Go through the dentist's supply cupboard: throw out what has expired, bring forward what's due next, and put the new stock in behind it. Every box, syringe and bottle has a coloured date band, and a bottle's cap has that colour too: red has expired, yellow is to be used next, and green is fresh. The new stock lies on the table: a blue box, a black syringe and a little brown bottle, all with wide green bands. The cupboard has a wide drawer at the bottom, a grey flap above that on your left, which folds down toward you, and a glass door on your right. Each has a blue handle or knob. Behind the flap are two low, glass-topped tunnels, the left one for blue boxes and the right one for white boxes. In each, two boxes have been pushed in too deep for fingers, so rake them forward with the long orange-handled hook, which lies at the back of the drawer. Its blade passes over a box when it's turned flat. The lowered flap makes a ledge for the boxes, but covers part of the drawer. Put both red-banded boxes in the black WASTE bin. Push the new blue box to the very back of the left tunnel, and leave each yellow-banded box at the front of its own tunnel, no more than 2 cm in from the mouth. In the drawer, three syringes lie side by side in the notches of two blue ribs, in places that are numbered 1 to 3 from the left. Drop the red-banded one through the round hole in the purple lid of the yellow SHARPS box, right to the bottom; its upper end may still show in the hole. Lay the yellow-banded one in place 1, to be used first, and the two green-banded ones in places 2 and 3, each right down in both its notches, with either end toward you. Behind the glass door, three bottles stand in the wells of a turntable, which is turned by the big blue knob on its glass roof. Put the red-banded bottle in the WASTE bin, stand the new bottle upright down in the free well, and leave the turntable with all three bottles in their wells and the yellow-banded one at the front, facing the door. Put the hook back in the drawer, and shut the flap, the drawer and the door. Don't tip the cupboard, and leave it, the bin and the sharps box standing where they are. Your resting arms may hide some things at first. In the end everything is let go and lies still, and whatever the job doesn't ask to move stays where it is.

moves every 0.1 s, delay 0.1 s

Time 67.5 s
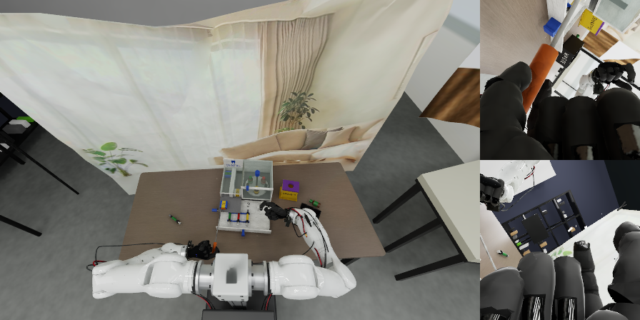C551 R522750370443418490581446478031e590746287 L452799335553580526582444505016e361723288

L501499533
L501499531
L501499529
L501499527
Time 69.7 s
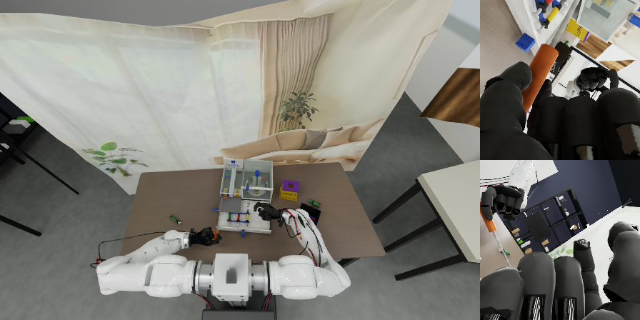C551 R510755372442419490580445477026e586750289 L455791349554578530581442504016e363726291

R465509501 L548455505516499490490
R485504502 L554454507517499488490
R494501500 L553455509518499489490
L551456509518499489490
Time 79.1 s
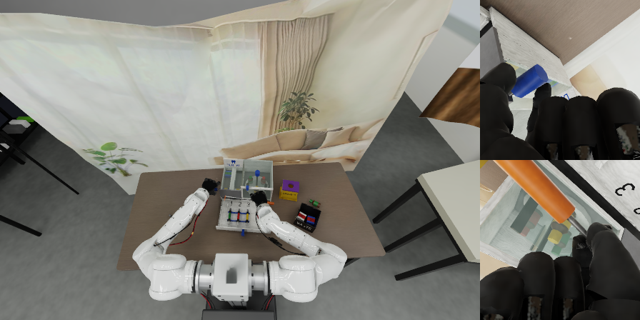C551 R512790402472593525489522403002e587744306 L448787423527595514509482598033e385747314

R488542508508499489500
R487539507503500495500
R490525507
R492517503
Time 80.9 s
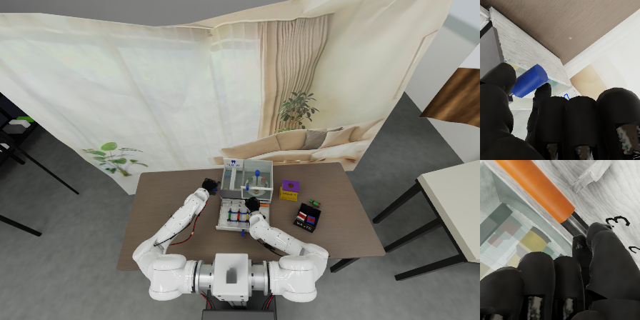C551 R506811407484592535494535407002e573754309 L448787423527595514509482598033e385747314

R501516500
R501511500
R501507500
R500502501500501501518
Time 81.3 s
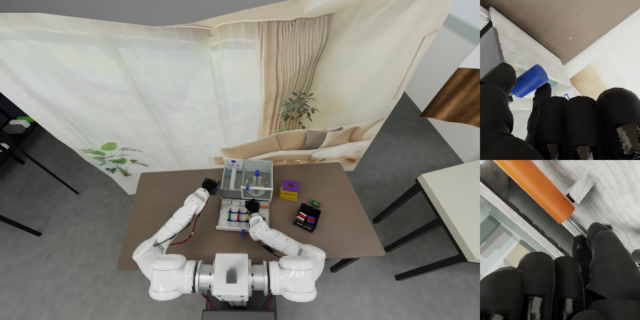C551 R506816407485592535494535406002e571755309 L448787423527595514509482598033e385747314

R500501500500501501518
R501500500500500500512
hold
hold
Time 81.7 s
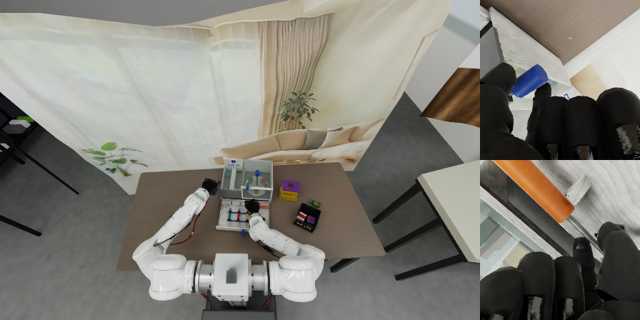C551 R506817407484592535493535406015e570756309 L448787423527595514509482598033e385747314

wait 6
R501494499
R502489496
R502474492
R502463488500499500500
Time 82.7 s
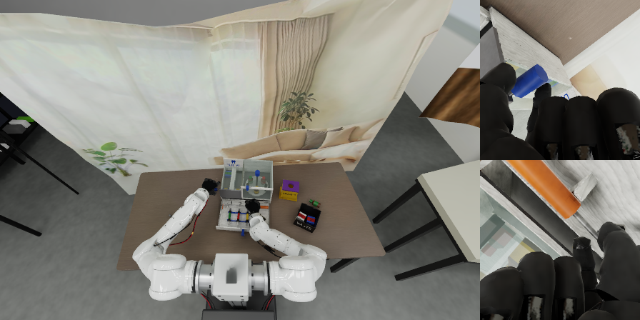C551 R507814405485592535493534406016e573754308 L448787423527595514509482598033e385747314

R496466486500490498500
R491474487500483496500
R489488489500477493500
R486497491500473492500
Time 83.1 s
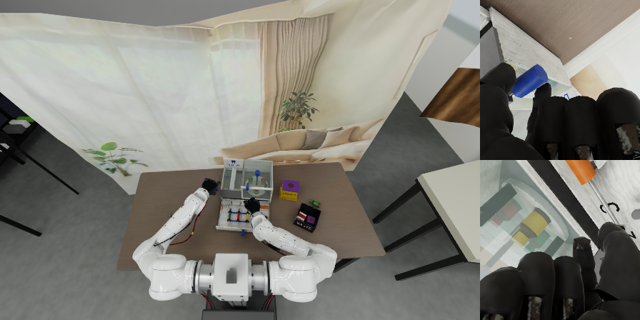C551 R505802400483593531511533406016e582748307 L448787423527595514509482598033e385747314

R488502492499472491500
R488503493499472491500
R488503494500472491505
R488503494500473491505
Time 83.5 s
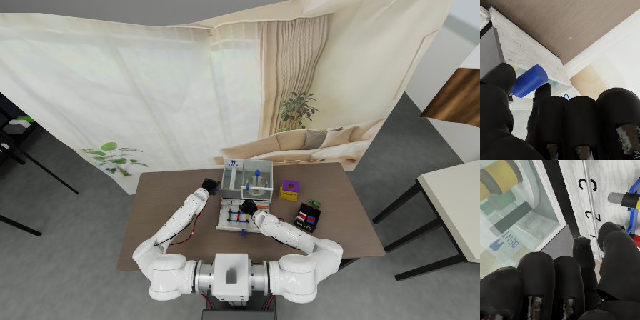C551 R498803396483596522552528419017e586742311 L448787423527595514509482598033e385747314

R488502494500473491500
R487502494500472491500
R485502495499471491500
R484502495499471491500
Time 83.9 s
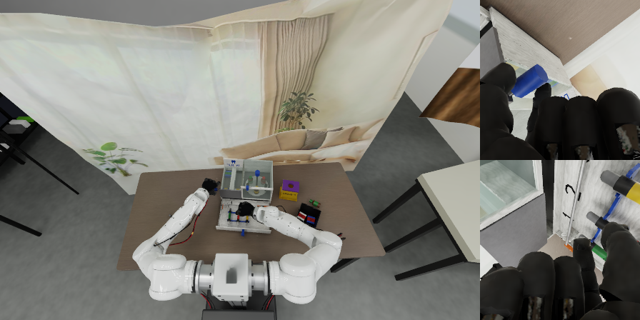C551 R492804392487598515583519447019e585737319 L448787423527595514509482598033e385747314

R484501496500472492500
R484502495500474492500
R488501497500481494500
R491500499500488496500
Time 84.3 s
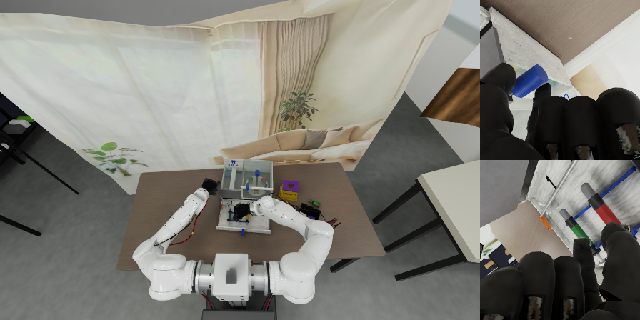C551 R486805389494599510598508483019e579734329 L448787423527595514509482598033e385747314

R496501500500494498500
R498501500
hold
hold
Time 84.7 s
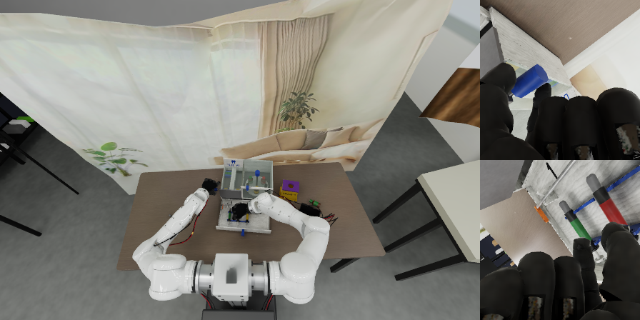C551 R485805389495599509599506491019e576733333 L448787423527595514509482598033e385747314

hold
R499504501
R499507501
R499515501
R499522501
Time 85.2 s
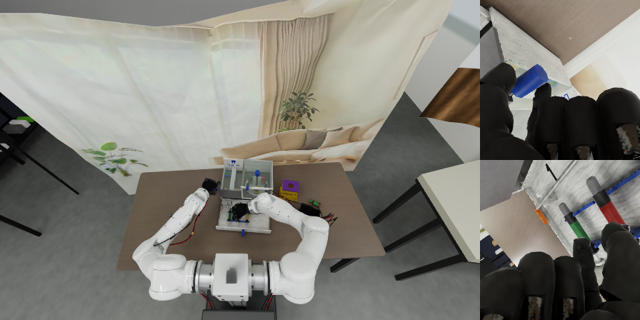C551 R485807389495599510599506491019e574733333 L448787423527595514509482598033e385747314

R499525500
R499524500
R499518500
R499513499
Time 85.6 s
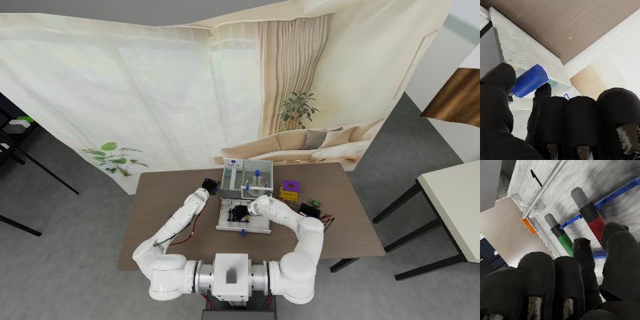C551 R484815390495599510599506491019e571736333 L448787423527595514509482598033e385747314

R499506499500500500479
R500503499500500500479
R500500499500500500491
R499500499500500500491
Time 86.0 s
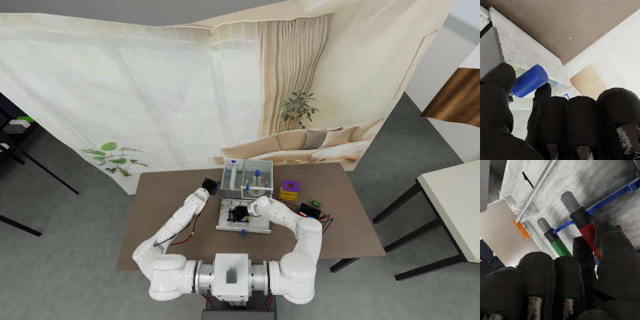C551 R484818390496599510599505491012e569737334 L448787423527595514509482598033e385747314

R499500499500500500491
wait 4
R500495499
R500490499
R505478501499502503491
R511469504498505505491
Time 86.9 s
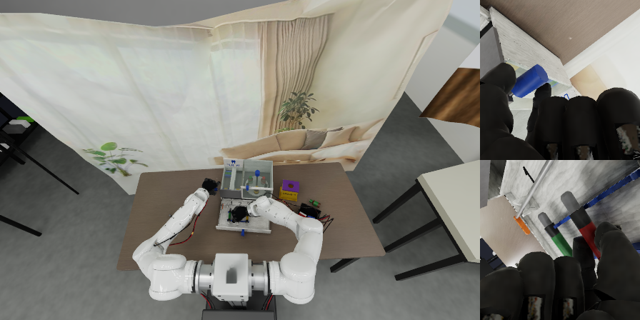C551 R484815389495599509599506491012e572736332 L448787423527595514509482598033e385747314

R531467506495512510491
R545467505492517515491
R557472504490520516491
R557473503490521517491
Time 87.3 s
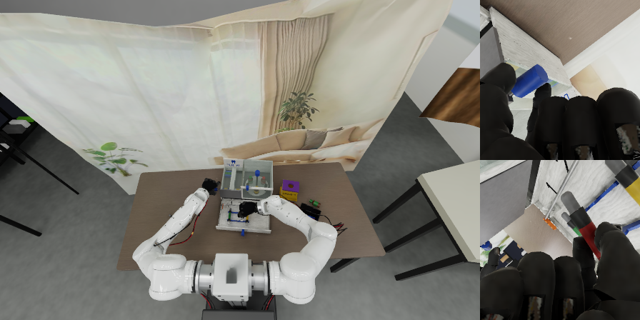C551 R496802390478598502594521472012e584733324 L448787423527595514509482598033e385747314

R558473502490521518491
R559474501490521518491
R557476505490521518491
R555478507489521517491
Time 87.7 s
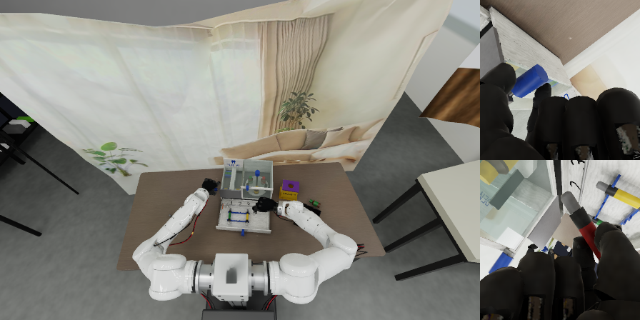C551 R517790390452588498572539443012e596729310 L448787423527595514509482598033e385747314

R551483518489522518491
R548488527489522518491
R544492534489521518491
R541493537490521518491
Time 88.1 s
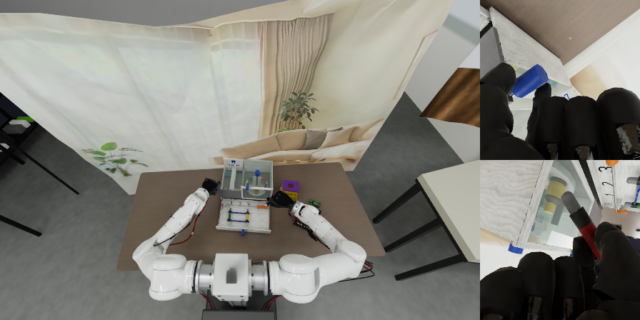C551 R536783398429571504539543419012e600727303 L448787423527595514509482598033e385747314

R538493538490521518491
R537494537489521518491
R538493538489520518491
R537492537490520519491
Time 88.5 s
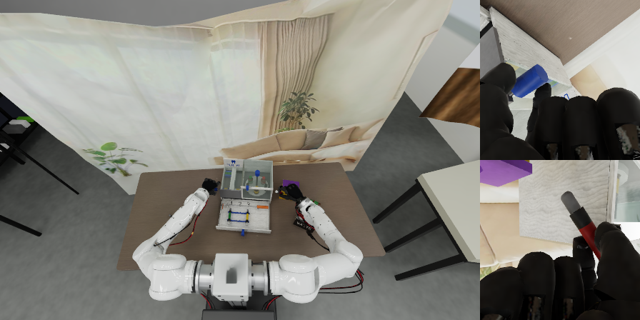C551 R552779413416551518501535406012e598731304 L448787423527595514509482598033e385747314

R537492538490521519491
R537493539489522519491
R531500534490520518491
R524505529491519517491
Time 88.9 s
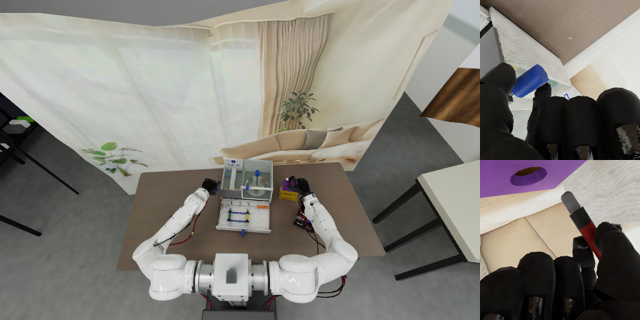C551 R567777427413530538465515408012e595734307 L448787423527595514509482598033e385747314

R514507519493514512491
R507506511496508507491
R504504505499504504491
R502501502
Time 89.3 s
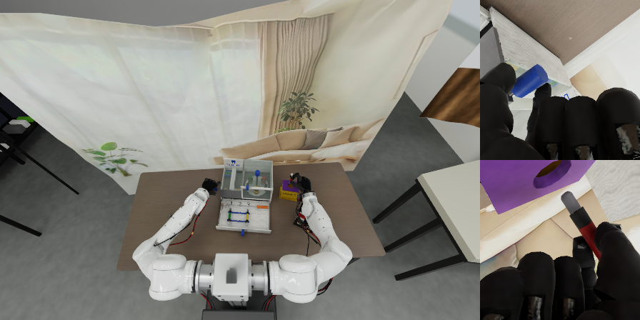C551 R572779434416521550449501414012e591738309 L448787423527595514509482598033e385747314

hold
R501499501
R501499501
R501499501
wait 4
R501501500 L498494499
R501503500 L496487497
R501509499499500499491 L498480490501506500500
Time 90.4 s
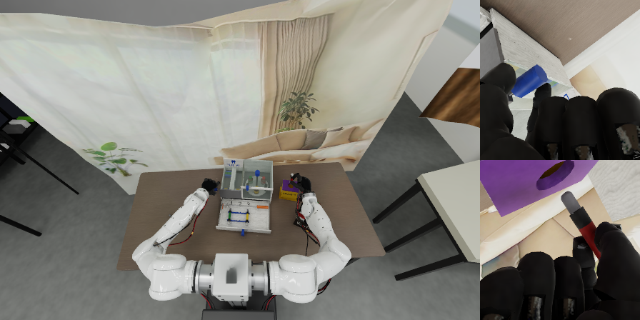C551 R573780434417520552448501415012e590739309 L447786423527595514509483598033e384746314

R501514498 L501478484501512501500
R501517498 L508488475502520503500
R500518499 L515497469504527504500
R499513499 L517506465503530505500
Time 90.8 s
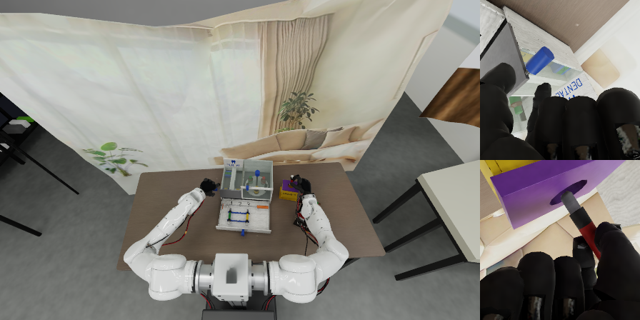C551 R573785434417521552447501415012e589740310 L449780415528596511531481593033e378741311

R499508499 L517509465502531505500
R500504500500499499525 L518514471502531505500
R499502500500499499525 L517520478502531505500
R499500500500500500518 L517526484502531504500
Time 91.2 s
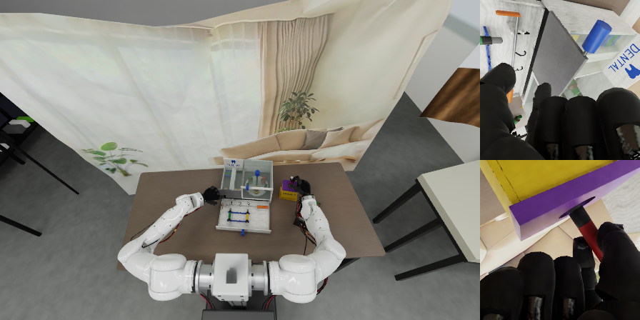C551 R573788434417521551448501415022e587741311 L456784402524597503571481568033e375737312

L517529488502530504500
L517530489502530505494
L518529489502530505494
L517528489502529505495
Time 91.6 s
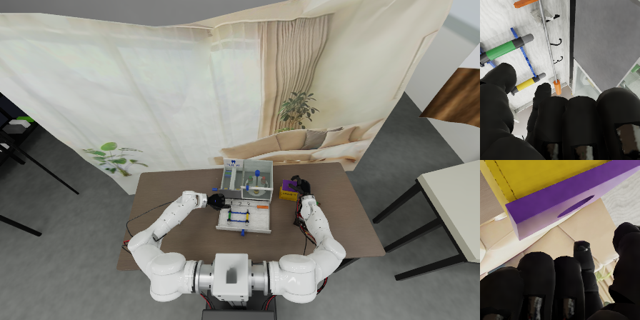C551 R573788434417521551448501415032e587741311 L463795396518598498594484529031e382737323

L516529489502529505500
L512521493501521503500
L508514497501513503500
L502508500501506502500
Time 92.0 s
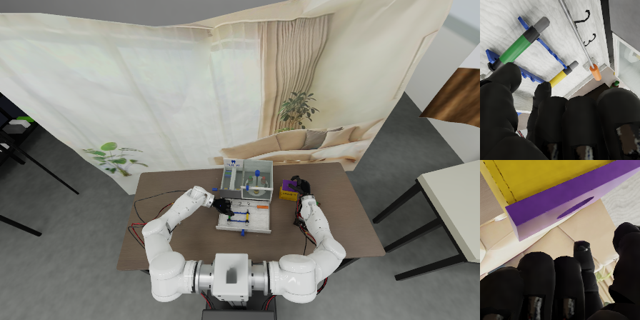C551 R573788434417521551448501415032e587741311 L469805391511599495599488494028e393736335

L502502500
hold
hold
hold
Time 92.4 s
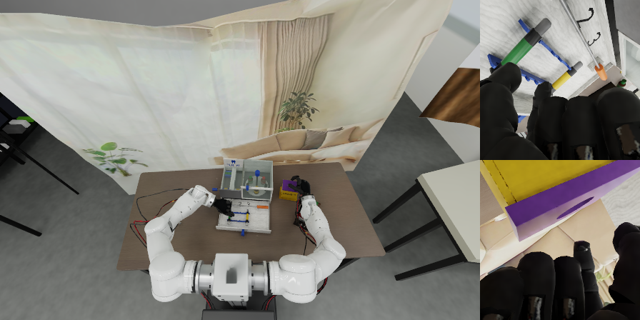C551 R573788434417521551448501415032e587741311 L469806391510599495599489491028e395735336

R506497497 L501504499
R511493494 L502508499
R515485490502498495500 L503516499
R514479487504495491500 L503522498
R501474490507491483500 L502524498
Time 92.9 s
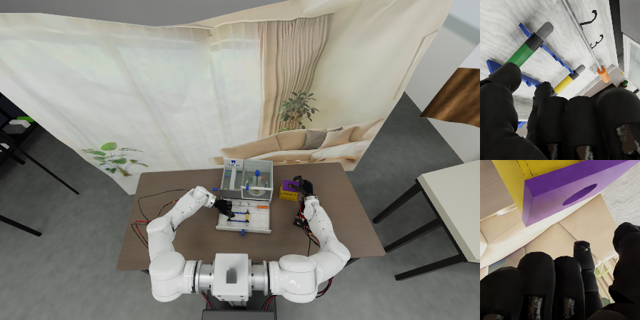C551 R577784431417524550450504414032e591739308 L470810391510599496599489490028e397736337

R488473493509487477500 L502523498
R479472496510485475500 L501517499
R480472497510486474500 L501512499
R479471498511486475500 L500506499500500500474
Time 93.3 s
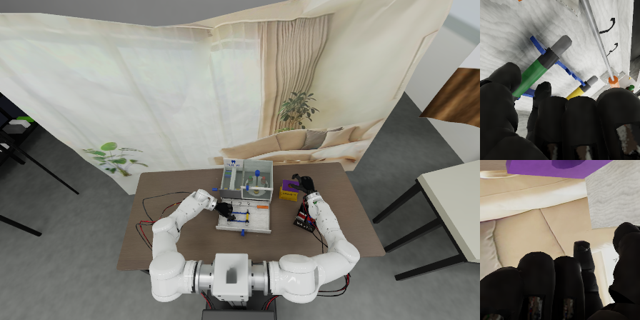C551 R572775428420546539472528408032e597731306 L471817391510599496599489491028e402739337

R479471497511485475500 L501503499500500500474
R479471498510486474500 L501501499500500500491
R479471498511486474500 L501501499500500500491
R474474500511485474500 L501501499500500500491
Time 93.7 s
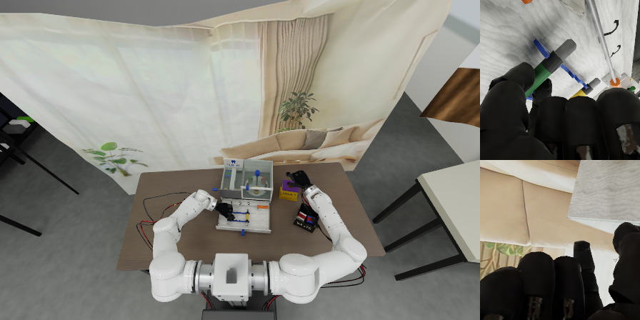C551 R563765426436570532505545411032e600725307 L471818391510599496599490491012e402739338

R470480502511485474500
R463487507511485474500
R459495510510485475500
R454498511510485476507
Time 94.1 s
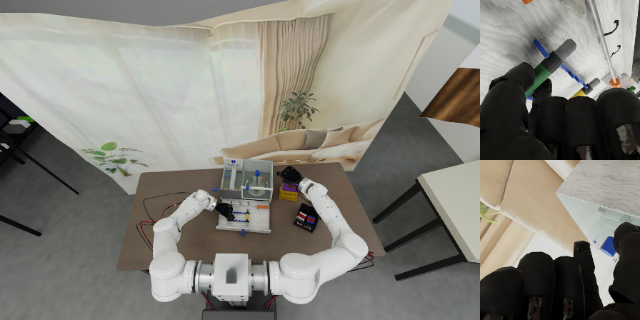C551 R551759428461586532542548423032e600721311 L471818391510599496599490491012e402739338

R454499512510485475507
R453498512510485475506
R453498512511485475500
R454499511511485475505
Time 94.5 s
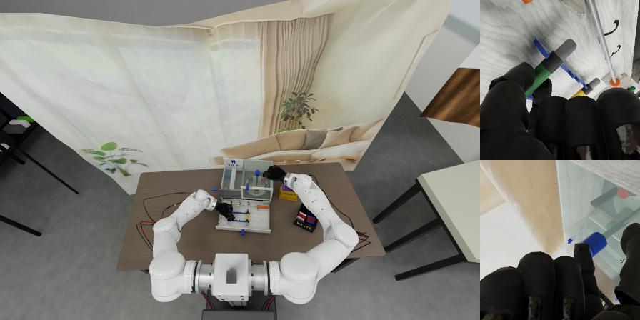C551 R535761433488592538573535441039e594720322 L471818391510599496599490491012e402739338

R454500510510485475500
R462503512508488479500
R469507513506490483500
R485514514503495491500
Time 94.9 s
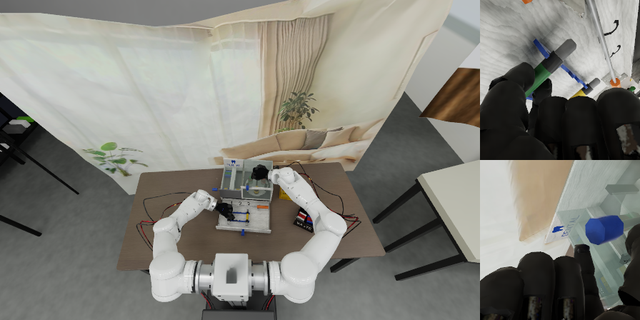C551 R519762437509586549590513459043e586719332 L471818391510599496599490491012e402739338

R495518514501498497500
R503517511
R501513506
R499506503500500500460
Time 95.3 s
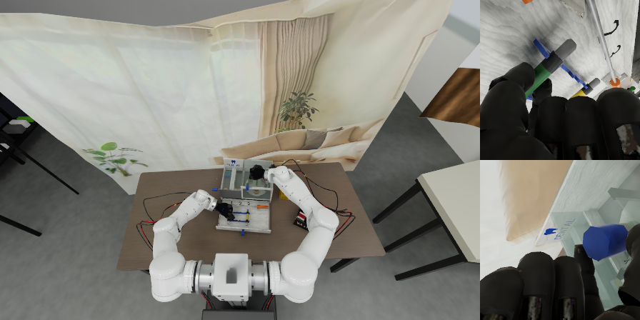C551 R517768442513585551592509463043e580719337 L471818391510599496599490491012e402739338

R500502501500500500460
R499500501500500500473
R499500501500500500473
R499500501500500500473
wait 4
R499500501499504501490 L501496499
R499500501498508502490 L501491499
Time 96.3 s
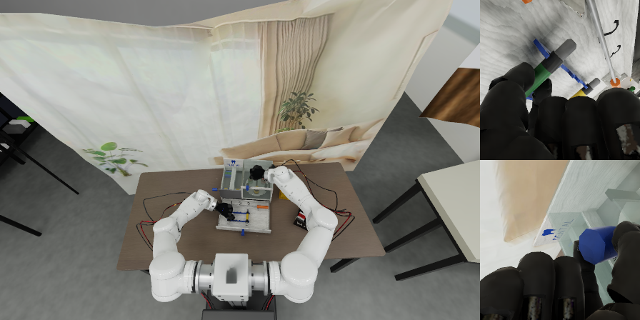C551 R517769442513585551592509462029e579720337 L471818391510599496599490491012e402739337

R500500501495516503490 L508484499
R500500501492522504490 L516479500499501499491
R500500500492525506490 L528483500
R500500500492527507490 L537490500499501499491
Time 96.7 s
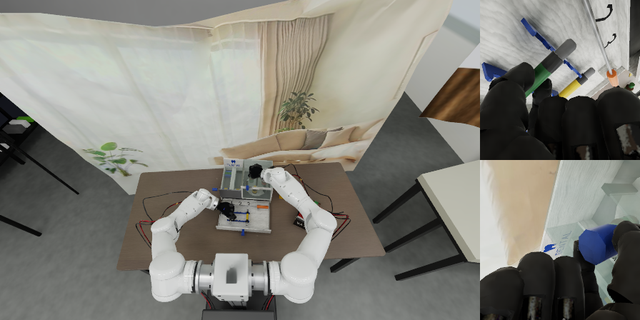C551 R517769442519590539579509439029e578723336 L475814390509599494599490490012e401738338

R500500500493527508490 L532495498
R500500500493526509490 L520497500
R500500500494526510490 L506499502
R500500500495526510490 L503498501
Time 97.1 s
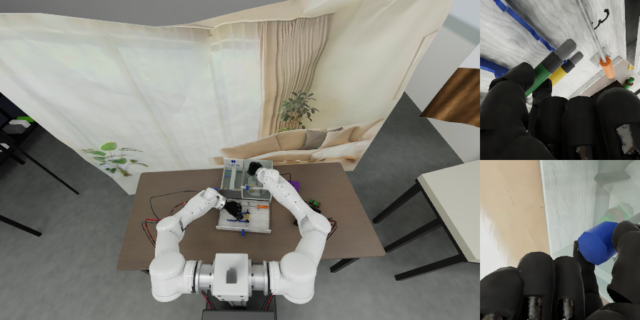C551 R517769442520596521549509413029e573730336 L485812389510599494599489489012e406739339

R500500500497527511490 L500499501
R500500500497527511490 L500498501
R500501500498526511490 L500498501
R501501500499526511490
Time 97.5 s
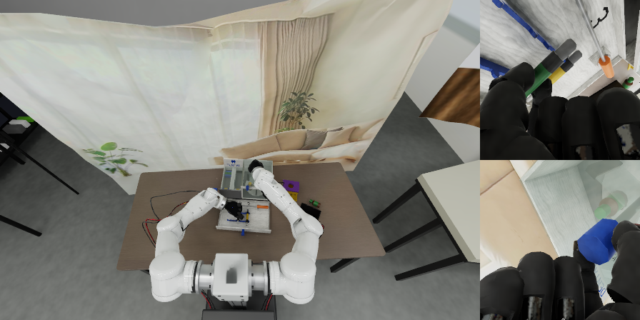C551 R518769442511599511511510401029e566736336 L486812389510599493599489489012e406739339

R501501500500527511490
R500501500501527510490
R500501499502527510490
R500501499503528510490
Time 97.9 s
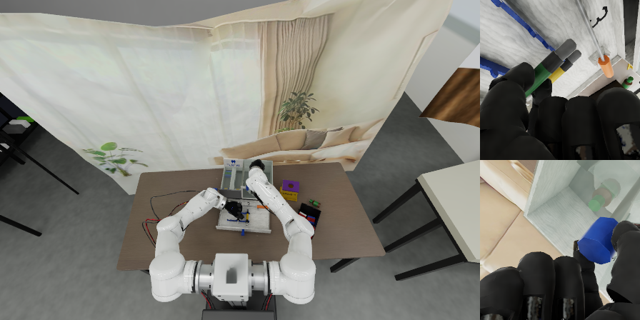C551 R518769442499599511471510405028e557740337 L486812389510599493599489489012e406739339

R500501499503527509490
R500501499504525508490
R500502499503518506490
R500502500501511504490
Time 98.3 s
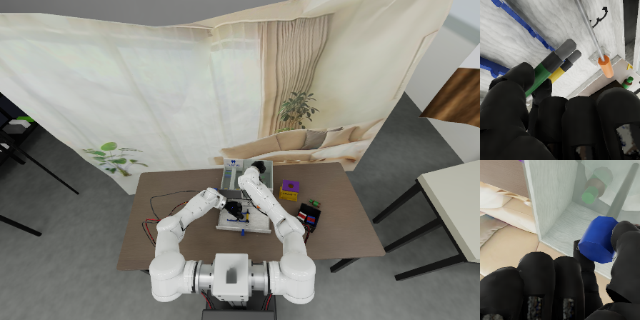C551 R518769442493598519438510422028e548741338 L486812389510599493599489489012e406739339

R500501500500505502490
hold
hold
hold
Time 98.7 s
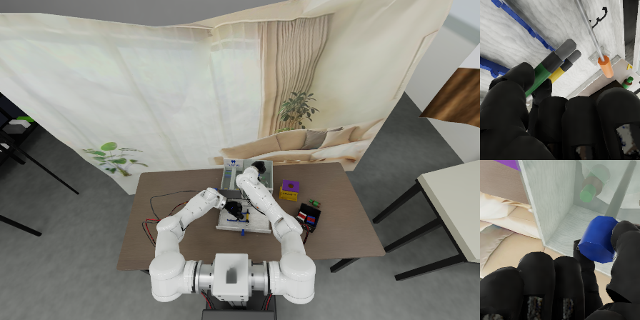C551 R518769442491598520432509427028e545741339 L486812389510599493599489489012e406739339

R500501500500501500520 L499503501
R500501500500500500520 L499505501
R500501500499500500517 L499510501501499500492
L500513500501498500492
R501493498 L500514499
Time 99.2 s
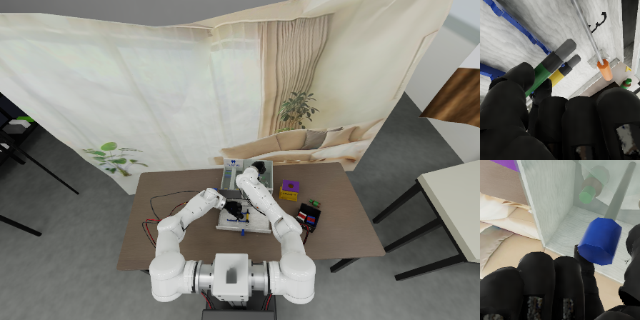C551 R518770442491598520432509427043e546741339 L485813390511599494599489491012e407740339

R500486497 L501512499
R499479493501494497500 L501509498
R497477489502488495500 L500508498
R492486482502480492500 L500505498500501501516
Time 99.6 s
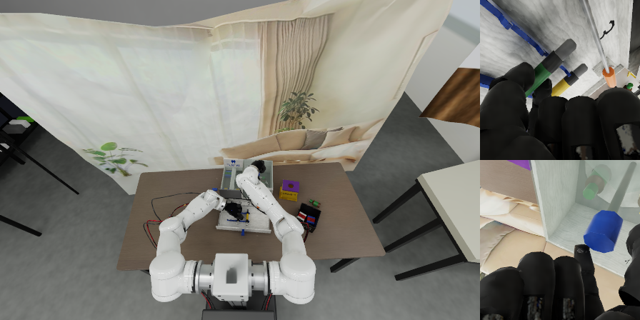C551 R517764440493598519436510424043e548741338 L485817390511599495599489492012e409741339

R488496478501474490500 L500503498501501501516
R486501475501471488500 L501501499501500500512
R486501475502471488500 L500501499
R486501475502471489495
